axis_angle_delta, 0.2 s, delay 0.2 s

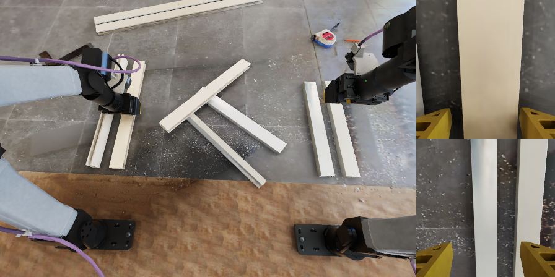R 361 -346 132, 26 2 -97, -2 -100 -3, 52. L 384 303 20, 25 -1 -97, -2 -100 1, 52. Camera 67 6 578, 36 2 -93, 2 -100 -2

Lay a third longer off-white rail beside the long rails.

right position: 0.0 0.0 0.0; gripper: 5.1
left position: 0.0 -0.2 3.7; rotation: -0.77 0.03 -0.64 0.8; gripper: 5.2
